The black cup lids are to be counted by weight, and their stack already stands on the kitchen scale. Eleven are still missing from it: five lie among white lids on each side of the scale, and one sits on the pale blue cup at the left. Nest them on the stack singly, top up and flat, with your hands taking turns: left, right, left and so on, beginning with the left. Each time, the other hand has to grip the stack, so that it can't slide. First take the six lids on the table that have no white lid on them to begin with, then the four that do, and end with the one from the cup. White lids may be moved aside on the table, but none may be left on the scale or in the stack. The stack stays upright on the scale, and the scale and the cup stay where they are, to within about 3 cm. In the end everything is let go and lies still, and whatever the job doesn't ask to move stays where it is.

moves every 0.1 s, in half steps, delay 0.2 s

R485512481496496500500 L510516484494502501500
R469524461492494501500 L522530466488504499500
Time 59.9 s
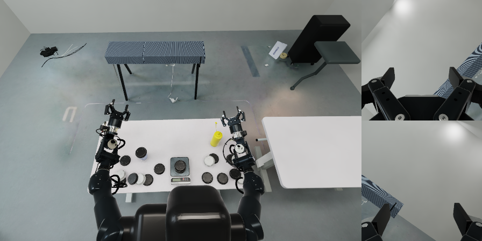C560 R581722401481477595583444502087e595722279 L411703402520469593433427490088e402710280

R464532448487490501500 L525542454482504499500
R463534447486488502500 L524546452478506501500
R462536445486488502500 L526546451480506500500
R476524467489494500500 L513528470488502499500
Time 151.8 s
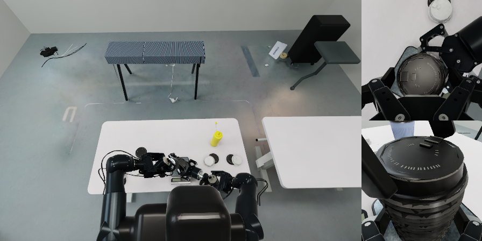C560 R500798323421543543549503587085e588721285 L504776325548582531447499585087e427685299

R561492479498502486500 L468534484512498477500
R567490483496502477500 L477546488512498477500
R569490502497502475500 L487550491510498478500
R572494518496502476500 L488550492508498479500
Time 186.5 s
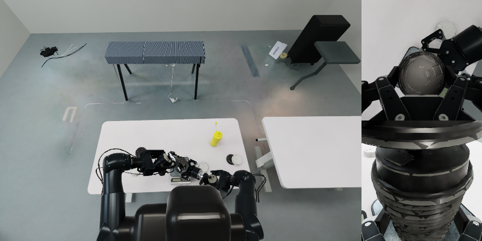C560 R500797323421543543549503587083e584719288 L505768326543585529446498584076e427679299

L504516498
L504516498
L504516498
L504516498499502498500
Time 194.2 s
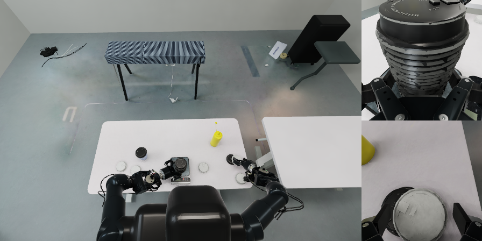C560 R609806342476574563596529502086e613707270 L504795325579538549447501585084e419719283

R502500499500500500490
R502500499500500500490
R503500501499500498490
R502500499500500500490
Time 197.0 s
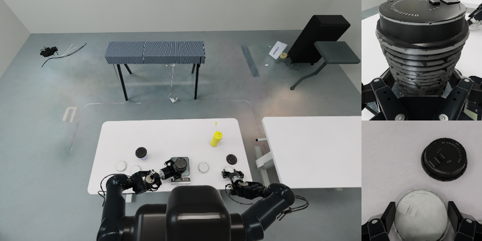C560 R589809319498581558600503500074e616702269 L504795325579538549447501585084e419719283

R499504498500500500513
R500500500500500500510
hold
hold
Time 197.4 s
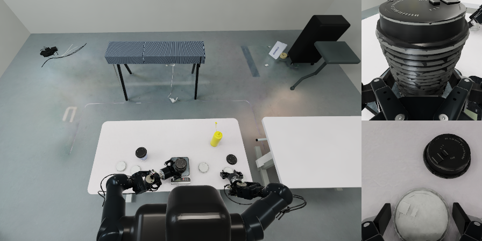C560 R588810319498581558600503500086e615703269 L504795325579538549447501585084e419719283

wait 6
R500480500500498500500
R500460500500494500500
R507458516500490500500
R516466530500486500500
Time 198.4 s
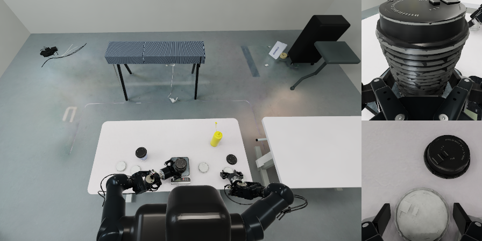C560 R588807319497582558600502502086e616701269 L504795325579538549447501585084e419719283

R527472551502480499500
R537478562502478499500
R535482554502484499500
R531490550504484498500
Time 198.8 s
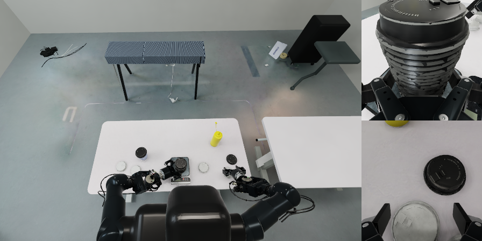C560 R591802325490582556599503514086e618695268 L504795325579538549447501585084e419719283

R525498550502484499500
R522500545502486499500
R515500537502488499500
R510500522500492500500
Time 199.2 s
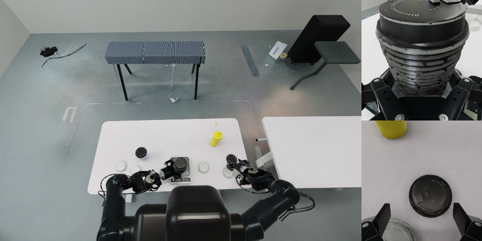C560 R597800334483582555597503525086e617694270 L504795325579538549447501585084e419719283

R502508514
R501514513500496500500
R499516512500494500500
R499512512
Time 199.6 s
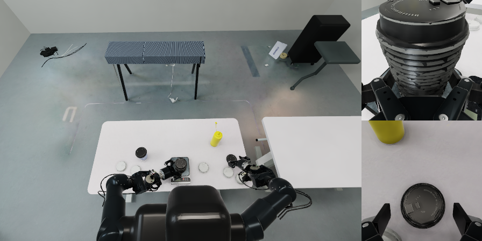C560 R599802339481582554595503530086e615696272 L504795325579538549447501585084e419719283

R498512510500496500500
R498512510
R500514511500496500500
R499510507
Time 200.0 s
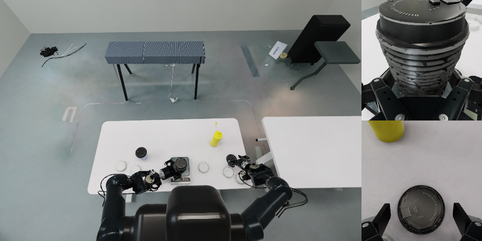C560 R600804341480582554595502532086e613699274 L504795325579538549447501585084e419719283

R497504503
hold
hold
hold
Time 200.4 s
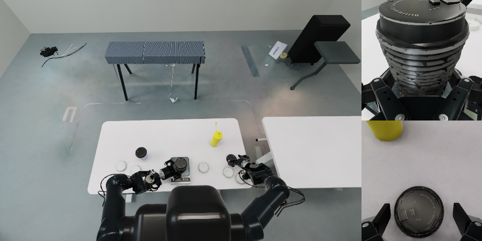C560 R600805342479582553594502533086e612701275 L504795325579538549447501585084e419719283

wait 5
R499512503
R498526505
R498528505
R498524505
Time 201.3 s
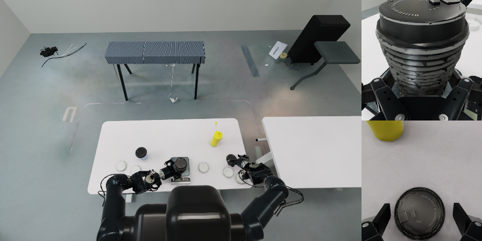C560 R599807342479582554594502534086e611702275 L504795325579538549447501585084e419719283

R499512503500500500495
R500504500500500500495
R503500501500500500490
R502500499500500500490
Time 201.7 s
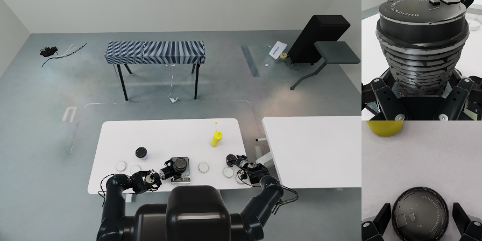C560 R599810343478582553594503534083e609706276 L504795325579538549447501585084e419719283

R500500500500500500490
R500500500500500500490
R502500499500500500490
R502500499500500500495
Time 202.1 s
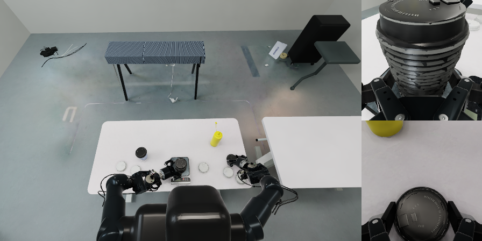C560 R599810343478582553594503534073e609706276 L504795325579538549447501585084e419719283

R502500499500500500495
R500484500500500500495
R500468500500500500505
R503446503
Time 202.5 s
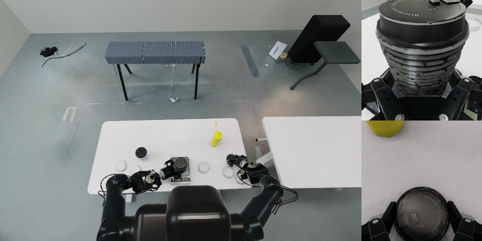C560 R599810343478582553594503534073e610704276 L504795325579538549447501585084e419719283

R505432502
R503454503
R503482503
hold
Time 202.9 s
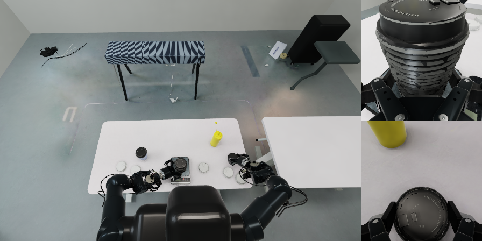C560 R599800343478582553594503534073e613697274 L504795325579538549447501585084e419719283

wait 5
R478488495500496500500
R457474493500494500500
R432456491500488500500
R420446488502484499500
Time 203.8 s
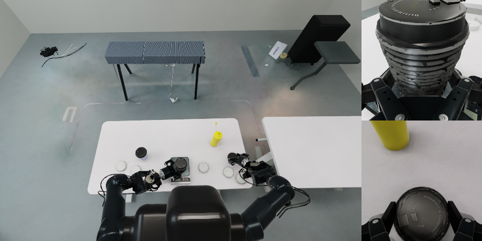C560 R596798342478582553593503536073e614694274 L504795325579538549447501585084e419719283

R411438487503482501500
R410438486501480502500
R408438486501480502500
R407436489501480502500
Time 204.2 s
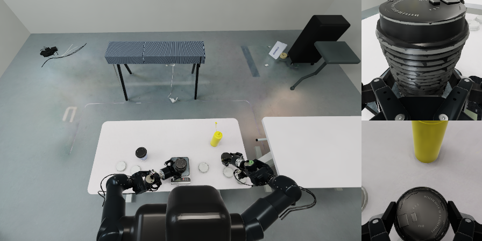C560 R580788339472582550589502546073e616687273 L504795325579538549447501585084e419719283

R405436488503480501500
R407436489503482501500
R418446489501484502500
R426456492503484501500e493498510
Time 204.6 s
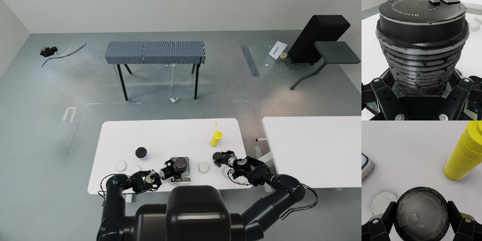C560 R560774335465582545581503559073e615681273 L504795325579538549447501585084e419719283

R432462491500486500500e492502510
R429470488501486502500
R427476489501486502500
R425482485500486500500
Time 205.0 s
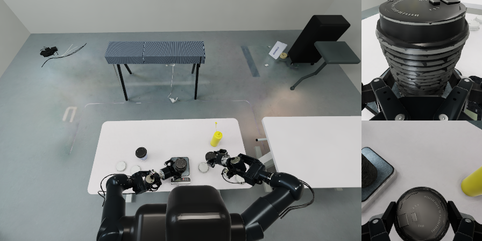C560 R547766333460582542574502567073e613680276 L504795325579538549447501585084e419719283

R424486488500486500500
R422490487501486502500
R422492487501486502500
R421496485500486500500
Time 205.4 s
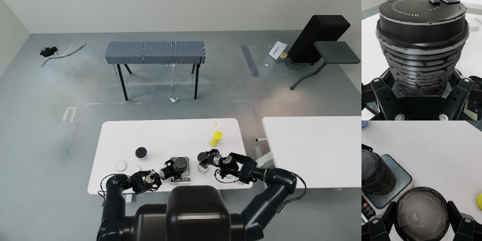C560 R535764330457582538569502572073e609680281 L504795325579538549447501585084e419719283

R421500485500486500500
R424502486501486502500
R425504485500486500500
R424506488500486500500e444502536
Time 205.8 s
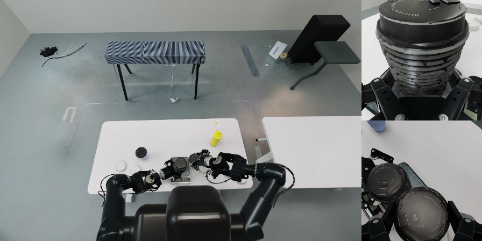C560 R520764327453582534562502579073e601682289 L504795325579538549447501585084e419719283

R424506488501486502500e442500533
R435510488500488500500
R447512489500492500500
R457512493500494500500
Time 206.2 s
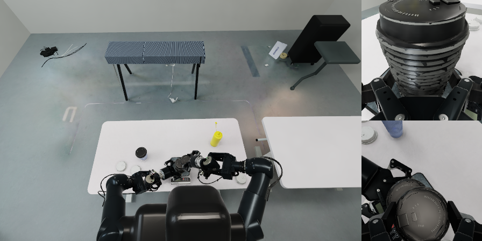C560 R506765325450582530554502584073e591683295 L504795325579538549447501585084e419719283

R472508495
R486514498
R495520498
R497522499
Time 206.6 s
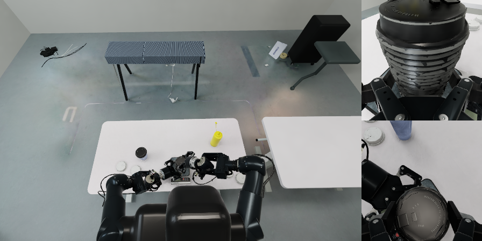C560 R499767324450582528551502586073e585685298 L504795325579538549447501585084e419719283

R497518499e491502504
R497516497e491500504
R497514499500498500500
R496514500
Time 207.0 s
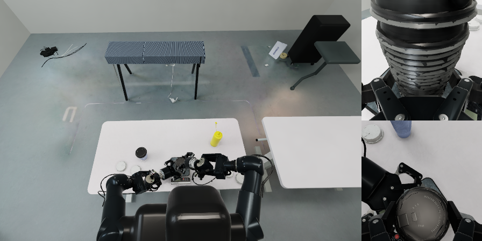C560 R499771324450582528551502586073e583687298 L504795325579538549447501585084e419719283

R497514499
R497508497498498501515
R497502499498500501515
R498502501500500500510
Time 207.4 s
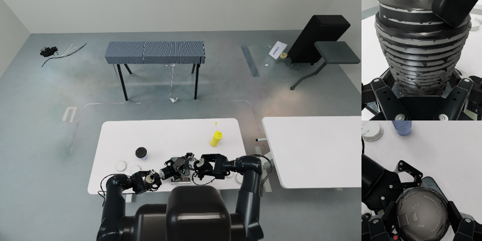C560 R499773324449582527550502586074e583688298 L504795325579538549447501585084e419719283

hold
hold
hold
hold
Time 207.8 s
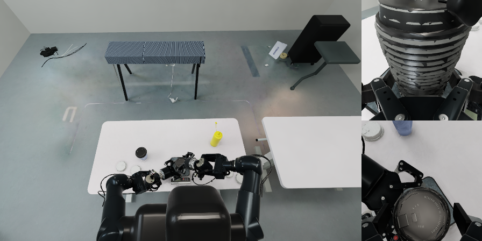C560 R499774324449582527550503587087e584688298 L504795325579538549447501585084e418719283

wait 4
R516496491502500505500 L498502501498500501514
R531492482507500510500 L498502501498500501505
R541500479507502510500 L476496487499498503500
R537504481506502513500 L455488474
R529520487507502515500 L439478477496498506500
R520534491506502513500 L433470488493496510500
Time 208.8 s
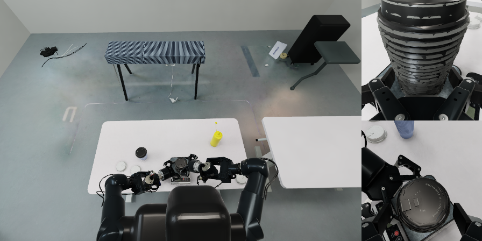C560 R504773320442575531549502587087e590690295 L500794322578539549446501584087e415716283

R514532492504500509500 L448470497494498507500
R510526498503500507500 L450468511494496507500
R507526501504502509500 L444464523495496509500
R507530501504502509500 L441456529496496511500
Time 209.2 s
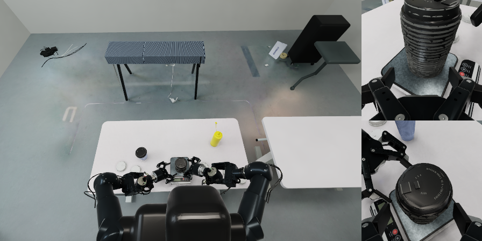C560 R506778319436569534549502587087e595694292 L490790320575546549444502583087e406709284

R505522496 L461470520496498506500e468464492
R504522498503500507500 L461472520496498506500e469468490
R500526500507500510500 L447472524494496507500
R505538498505502511500 L436464533495494509500
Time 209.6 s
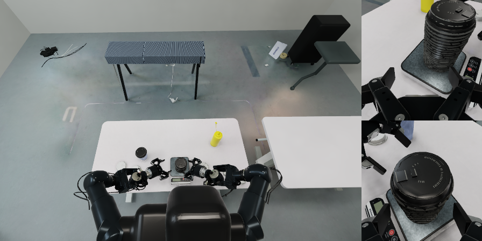C560 R507782319433564536549503587087e596699291 L480785324570552548443502582087e399700283

R501524497503500507500 L461474524498496505500
R502524499502500505500 L462474524498498505500
R498524501505500511500 L451474522493498508500
R500534500505500511500 L435468536496496511500
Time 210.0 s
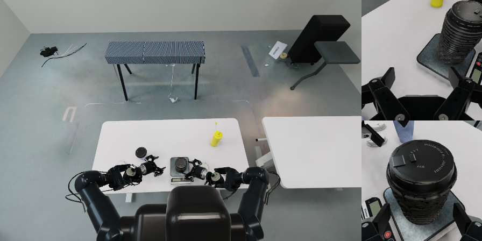C560 R507788319429558539549503587087e595705289 L470780329566558548440502580087e394693281

R502526499 L459476525499496507500
R496520502502502505500 L458480523496496506500
R491520504506502508500 L449478523494498507500
R489526505507500510500 L433472537496496511500
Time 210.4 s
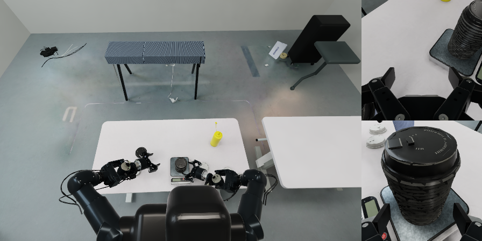C560 R507793320425552541549503587087e594712287 L460776333561564546439502579087e391685280

R493518503503500507500 L457480526496496506500
R490508507502500505500 L457482526498496505500
R481502511502500505500 L445484525495496509500
R478502514502500505500 L432480535494494511500
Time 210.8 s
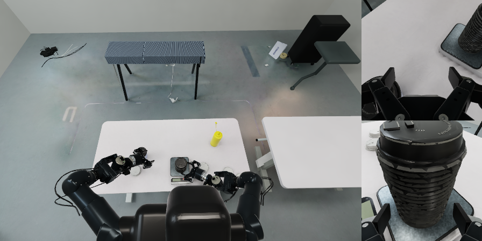C560 R505796320422546542549503587087e591717285 L450773338557569545437502577087e389681278

R484502509 L461482524498498505500
R488502508e495512494 L464492523498498505500e496500495
R488500508e496510495 L461500520496498506500
R488500508 L455500522496496506500
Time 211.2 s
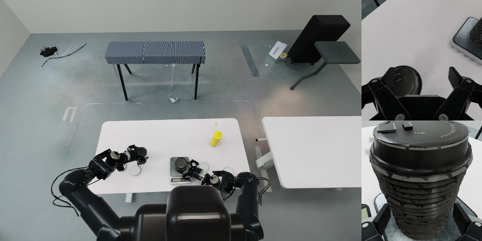C560 R502797322421544543549503587087e588719285 L440771343552573544435500576087e389678278

R492502506 L468502517495498504500
R495502504501500502495 L484510514
R499500503500502500495 L498514510499500503500
R501500502500502500490 L502518504
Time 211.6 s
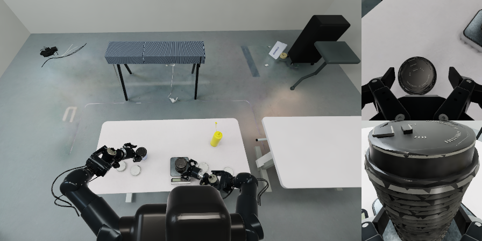C560 R500797323421544543549503587086e587721285 L432772347548577543433500574087e389679278

R501500502500500500490 L502514504
R501500502500500500495 L502514504
R501500502500500500495 L502514504498500501500
R501500502500500500495 L503514503
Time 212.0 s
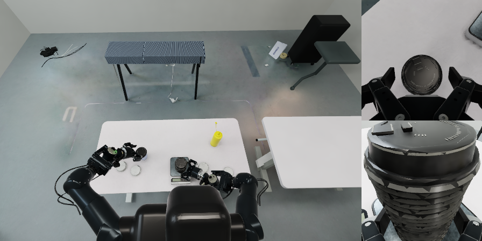C560 R500797323421543543549503587083e587721285 L431775348546577543433499574087e391681280

R501500502500500500505 L503510503
L504504500
L506500499
L506498499
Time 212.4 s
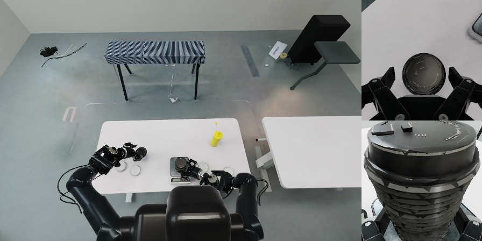C560 R500797323421543543549503587083e587721285 L431778349545578543433499574087e392683281

L506498499
L506498499
L504498498
L504498498
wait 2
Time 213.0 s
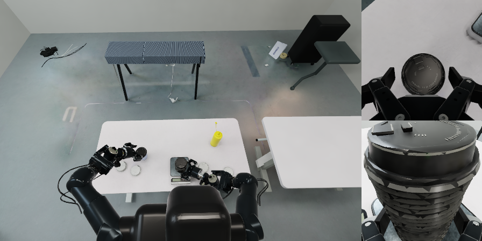C560 R500797323421543543549503587083e587721285 L431777349546578542433499574087e392683281

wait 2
L502512504
L504526505
L508530503
L507528501
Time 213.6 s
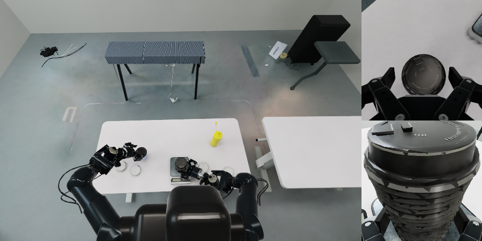C560 R500797323421543543549503587083e587721285 L432779349546578543433499574087e393684282

L505516502498500501495
L504506498498500501495
L503500501500500500490
L501500502500500500490
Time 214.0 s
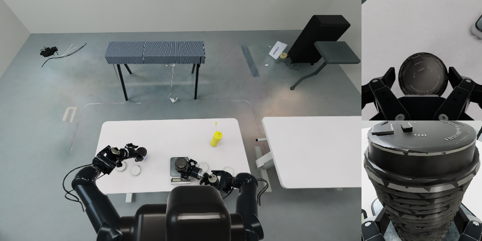C560 R500797323421543543549503587083e587721285 L432783350546578542433499574083e394687283

L500500500500500500490
L500500500500500500490
L500500500500500500495
L500500500500500500495
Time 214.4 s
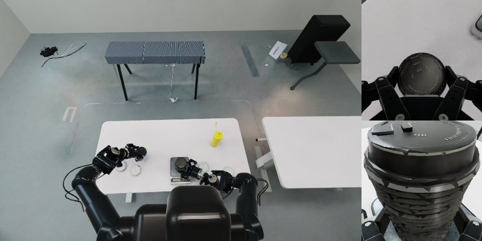C560 R500797323421543543549503587083e587721285 L432783350546578542433499574076e394687283

L500484500500500500495
L500468500500500500505
L497444503
L497432503
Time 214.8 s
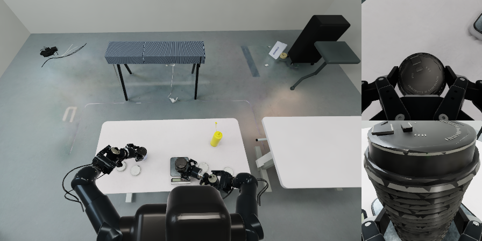C560 R500797323421543543549503587083e587721285 L433781349546579542433500574076e394686282

L498452505
L498480505
hold
hold
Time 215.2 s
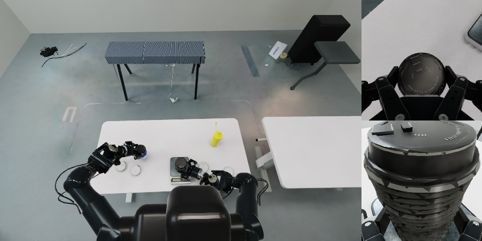C560 R500797323421543543549503587083e587721285 L433771350546578542433499574076e391679280

hold
L518486492
L540472486500502500500
L568454480501506497500
L578444478502508499500
L579456475502508499500
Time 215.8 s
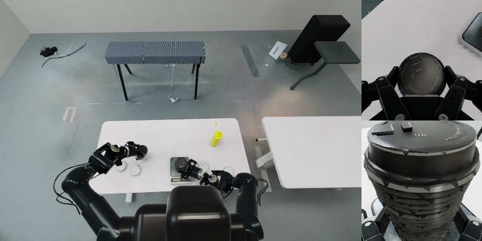C560 R500797323421543543549503587083e587721285 L440767347546579541434500575076e391676280

L573472478502506499500
L566486477
L571492477499506498500
L573498476500508500500
